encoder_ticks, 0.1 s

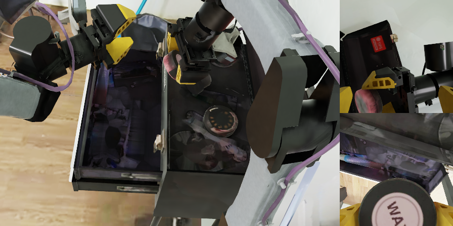R joints 8 104 99 -77 -15 87, 355 -139 178, 10 27 -96, -97 -18 -15, 59. L joints -21 100 45 65 40 -83, 386 -33 239, 48 -87 13, -26 0 97, 83. Camera -121 -3 700, 55 -17 -82, -9 -99 14
2137,3226,3170,1174,1882,3043,59,1808,3191,2561,2790,2499,1101,83

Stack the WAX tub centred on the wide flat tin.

2159,3199,3080,1227,2071,3044,46,1808,3191,2561,2790,2499,1101,84
